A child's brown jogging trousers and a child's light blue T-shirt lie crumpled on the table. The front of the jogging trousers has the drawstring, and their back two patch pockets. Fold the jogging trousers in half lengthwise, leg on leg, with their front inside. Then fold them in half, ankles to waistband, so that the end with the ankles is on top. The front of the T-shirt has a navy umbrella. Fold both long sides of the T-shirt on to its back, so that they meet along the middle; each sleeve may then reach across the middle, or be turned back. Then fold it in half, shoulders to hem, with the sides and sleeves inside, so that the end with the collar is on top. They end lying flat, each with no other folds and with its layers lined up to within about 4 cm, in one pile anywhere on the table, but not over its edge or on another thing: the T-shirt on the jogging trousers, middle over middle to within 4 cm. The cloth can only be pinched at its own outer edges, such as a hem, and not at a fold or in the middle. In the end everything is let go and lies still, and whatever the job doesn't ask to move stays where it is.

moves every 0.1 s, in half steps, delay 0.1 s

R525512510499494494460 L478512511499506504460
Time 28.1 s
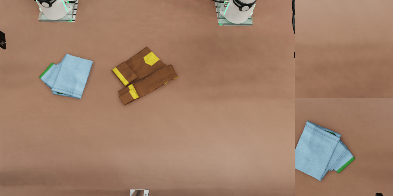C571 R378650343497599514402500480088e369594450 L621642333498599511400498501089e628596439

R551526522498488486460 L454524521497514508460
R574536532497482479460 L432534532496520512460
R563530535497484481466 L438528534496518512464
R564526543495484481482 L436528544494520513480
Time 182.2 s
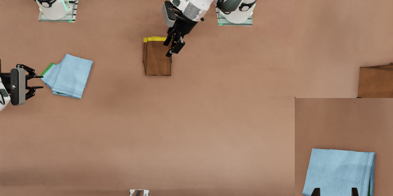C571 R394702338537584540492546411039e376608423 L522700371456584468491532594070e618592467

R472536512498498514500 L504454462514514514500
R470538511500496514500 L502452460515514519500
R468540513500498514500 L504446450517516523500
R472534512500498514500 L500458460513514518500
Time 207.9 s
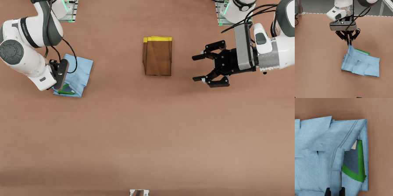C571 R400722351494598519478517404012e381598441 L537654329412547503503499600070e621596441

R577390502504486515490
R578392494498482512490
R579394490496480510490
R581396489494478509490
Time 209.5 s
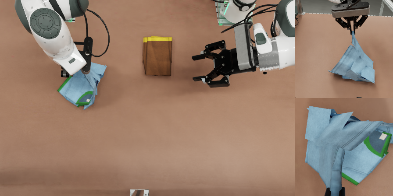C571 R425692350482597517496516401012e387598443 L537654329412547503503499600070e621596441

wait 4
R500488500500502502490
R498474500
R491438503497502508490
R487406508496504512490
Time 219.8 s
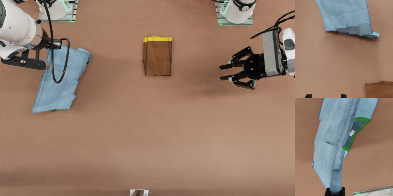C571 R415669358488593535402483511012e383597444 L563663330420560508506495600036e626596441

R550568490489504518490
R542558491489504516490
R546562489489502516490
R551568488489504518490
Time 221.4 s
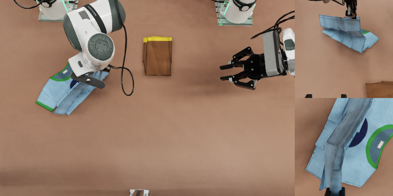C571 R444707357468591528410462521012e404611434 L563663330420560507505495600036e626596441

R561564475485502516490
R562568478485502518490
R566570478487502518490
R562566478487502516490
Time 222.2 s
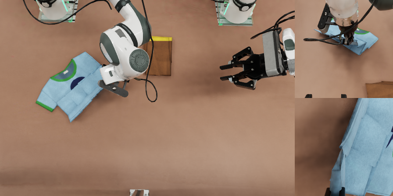C571 R461727355459588524416454527012e418629427 L563663330420560507506495600036e626596441

R557562483488502512490
R555556485488502510490
R540538488491502509490
R536530490491502507490
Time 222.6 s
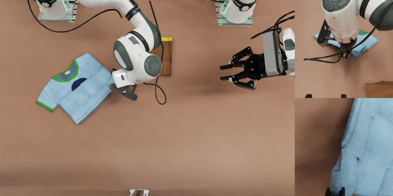C571 R468736354456587522418451529012e424639424 L563663330420560507506495600036e626596441

R532524491491502507490
R530522493491502505490
R529522495493502505490
R525522496493502505490
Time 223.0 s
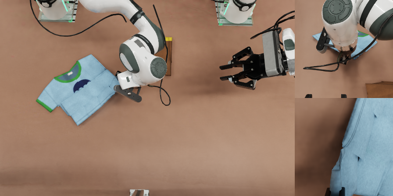C571 R471740352455587520418451530012e426646423 L563663330420560507505495600036e626596441

R525520498493502505490
R523520498493502505490
R523518498493502505490
R523516498493502505490
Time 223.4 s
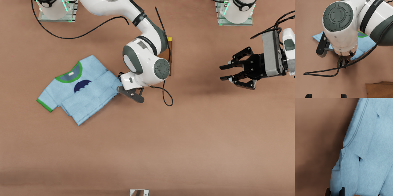C571 R474742352454587519419450531012e427650422 L563663330420560507505495600036e626596441

R518512499493502503490
R514508498495502503490
R510504500495502503490
R510502500495502503490
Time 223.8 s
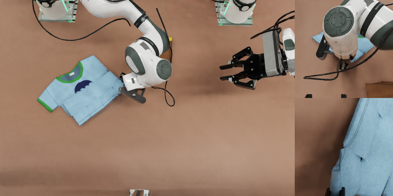C571 R475744352454587519419450531012e428653422 L563663330420560507505495600036e626596441

R508502499495504503490
R508502499495504503490
R506504499
R503504496
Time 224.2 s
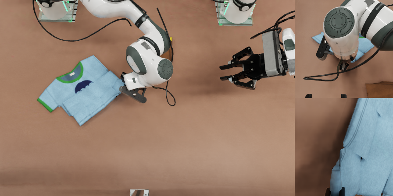C571 R476744352453586519420450532012e428654422 L563663330420560507505495600036e626596441

R501502496
hold
hold
hold
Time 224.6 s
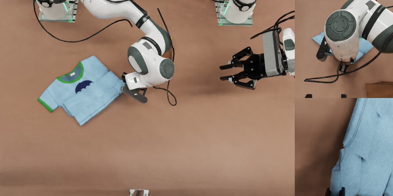C571 R476745352452586518420449533012e428656422 L563663330420560507505495600036e626596441

hold
hold
hold
hold
R500500502500498500525
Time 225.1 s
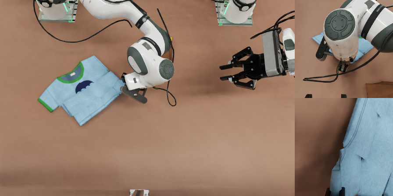C571 R476744352453586518420450533012e428656421 L563663330420560507505495600036e626596441

R498500502500498500525
R498500502500498500525
R498500502500500500513
hold
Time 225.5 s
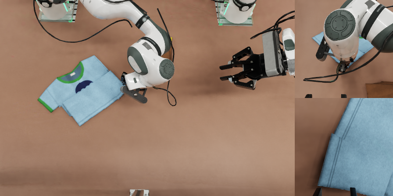C571 R476744352453586518420449533036e428656421 L563663330420560507505495600036e626596441

hold
hold
hold
hold
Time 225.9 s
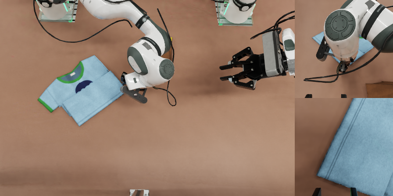C571 R476745352453586518420449533036e428656421 L563663329420560507505495600036e626596441

hold
hold
R502496500
R508468489
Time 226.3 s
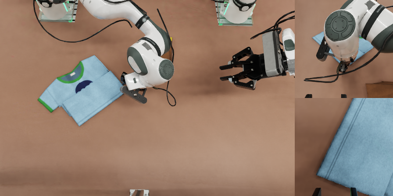C571 R476745352453586518420449533036e428656421 L563663329420560507505495600036e626596441

R513446480
R513444480
R501452468505482493500
R488474460512464488500
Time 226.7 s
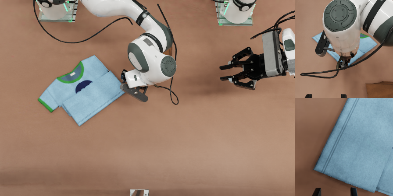C571 R477736351453587518420450533036e428656421 L563663329420560507505495600036e626596441

R471486457521446483500
R460482457526436480500
R451474462528434478500
R447468467530432477500
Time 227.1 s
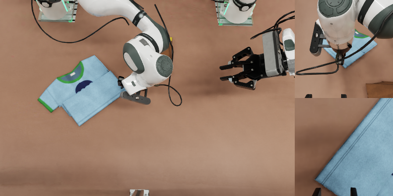C571 R475734343456589512411455508036e425652420 L563663329420560507505495600036e626596441

R444466469530432477500 L468526511506492491500
R442468468530430477500 L434550520509486481500
R443474466528430476500 L402572531513482472500
R443480464528430474500 L386584542515480468500
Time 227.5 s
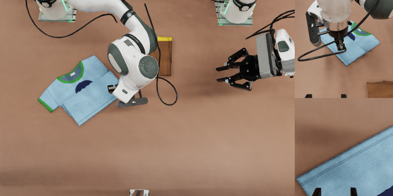C571 R467729337462592510411467470036e419640420 L559667329423564506501492600036e624596441

R441486462526430478500 L385586548515478468500
R440490460522428479500 L393586548513478468500
R440494458517426481500 L402588545514478466500
R440496460513426482500 L404588541516478466500
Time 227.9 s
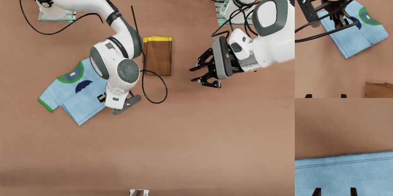C571 R458726330469595509425482436036e412632418 L540678335434575504488485598036e619596442

R439498462511426484500 L403588537516478466500
R437500461510424485500 L401590535513478468500
R435502461510424485500 L396586530511478467500
R433504461510424485500 L393584525511476467500
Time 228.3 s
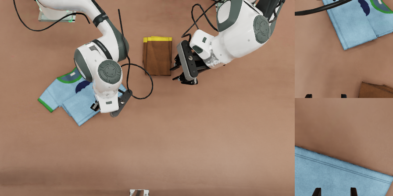C571 R449727324474596503455491411036e405626418 L525691341449586504473480594036e612598439

R432504459509426483500 L391584523507474469500
R432504457509426483500 L389584521505474468500
R432504457509426483500 L387584520503474468500
R432504455508426485500 L387584520503474468500
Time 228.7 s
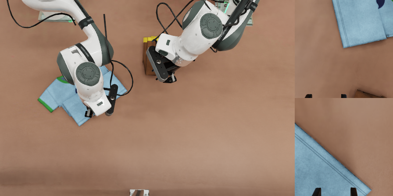C571 R439728318481598499492498400036e398621417 L508704347463593502458481589036e602604435

R435504453508426485500 L388584516501474468500
R435504451507426485500 L392584517501474466500
R435504449507426483500 L392584517501474466500
R435504449507426483500 L390584517502474464500
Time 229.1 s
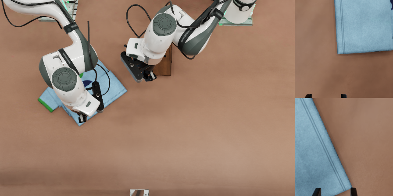C571 R429730312488599498531501405036e390620415 L492716352478598500443487581036e588614430

R435502449509428481500 L388582514502474464500
R440504448509428481500 L389580512501474466500
R462504457507450483500 L415560502498482475500
R485506467504474486500 L444538493494492485500
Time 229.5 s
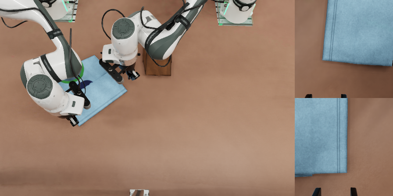C571 R418730307494600499565503424036e382619413 L477727357495600502430495571036e573631427

R506506473504492488500 L473516490495498491500
R516508476502498490500 L493498491495502493500
R516508476502500490500 L501486496497502493500
R510508475502502490500 L502486500497504495500
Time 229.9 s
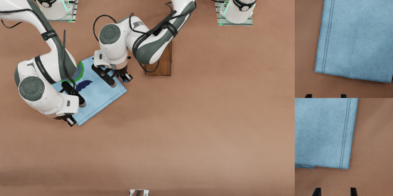C571 R417730307496600500571502430036e380620412 L471732355498600501428498569036e567642425

R504504472501502492500 L501492504497504495500
R502500472 L499498506497504495500
R500494476 L499502508
R502490486 L499502506
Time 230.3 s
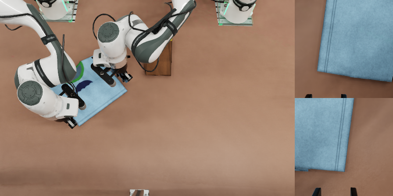C571 R417732304500600500571501430036e380622410 L472731355499600500428499569036e567643425

R503488496
R501490504
R501494508 L503502496
R498498510
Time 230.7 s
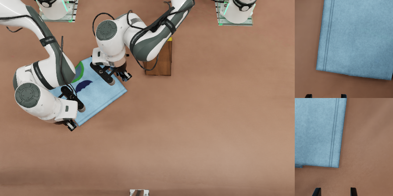C571 R418731302501600500571499430036e380623409 L472731356501600500429501570036e566643426

R497498508
R495498505
R497498506
R497498504
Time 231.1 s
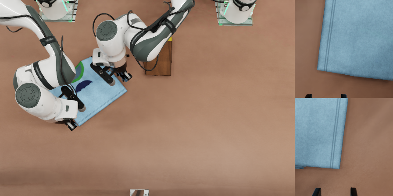C571 R418731303500600500571500430036e380623409 L472731356501600499429501570036e566643426

R497498504
R497498504
R497498504
R497498504
R497498504
R497498504
R497498504
R506524513500506502500 L493522483502506502500
R517550523500512502500 L490546464502510502500
R522564524498516502500 L487560453500512502500
R527578519496516501500 L486580451500514500500
R524582512496516501500 L485584455500514500500
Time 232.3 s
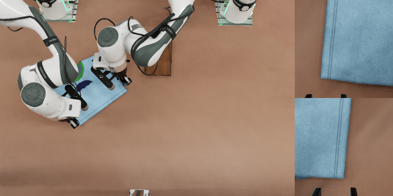C571 R420736307500600502568502427036e380623409 L472736351500600500432500573036e566650423

R520572501496512501500 L483570467500512500500
R513570492496508501500 L484562475498506500500e495644483
R510566485494506499500 L486554486
R509562481494504499500 L487544494
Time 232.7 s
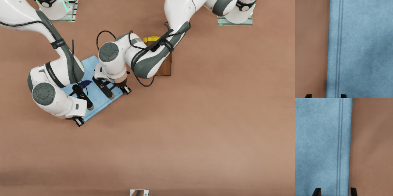C571 R422745311500600503565502424036e382624409 L471747346500600500435500576036e565667419

R507548481494504501500 L488526502
R507542481494504501500 L489520504
R507538479494504501500 L489516504
R507536479494502501500 L491516505
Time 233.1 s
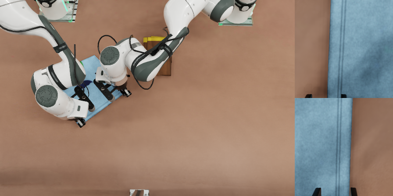C571 R422750311501600503564502423036e382627407 L471752345500600499435501576036e565675419

R507538481 L491520505
R507538481 L489522504
R507538479495502503500 L489522502
R507538479495502503500 L488522502
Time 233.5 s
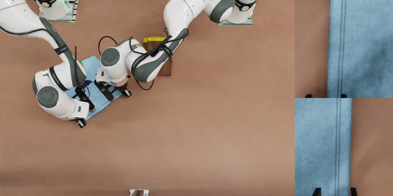C571 R422753311501600503564501423036e382628406 L471755345500600499435501576036e565676419

R508532477493502503500 L488516502
R508526475493502503500 L488510502
R508520475493502503500 L488504502
R506518475493502503500 L488502502
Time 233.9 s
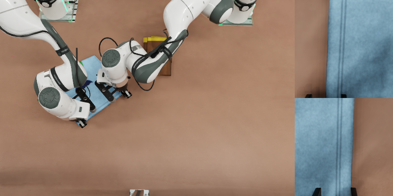C571 R422755311501600503564502423036e383629406 L471757345500600499435501576036e565677419

R506518475493502503500 L489502504
R506518475493502503500 L491502505
R506516477494500501500 L493502505
R507514481 L493502505
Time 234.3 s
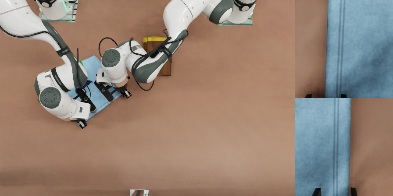C571 R422756310500600502563501423036e383630405 L470757345499600498436501576036e565678419

R504508486 L495502503
R499502494
hold
hold
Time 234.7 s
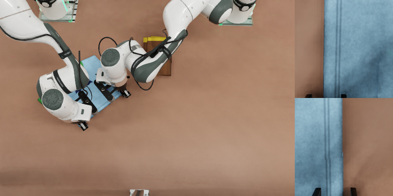C571 R423758308500600500563500423036e384632404 L469757346499600498436501577036e565678419

R499498504
R499498504
R499498504
R499498504
R499498504
R499498504
R499498504
R499498504
R500496502500500500464 L500500500500500500464
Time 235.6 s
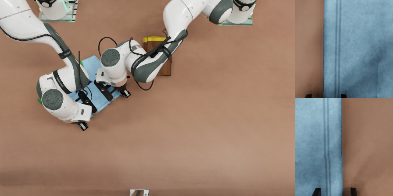C571 R423758308500600500563500423036e384632404 L469757346499600499436500577036e565678419

R502494500500500500464 L500500502500500500464
R502494500500500500466 L500500502500500500464
R501496504502500500483 L500500502500500500480
R501496504502500500488 L500500502500500500488
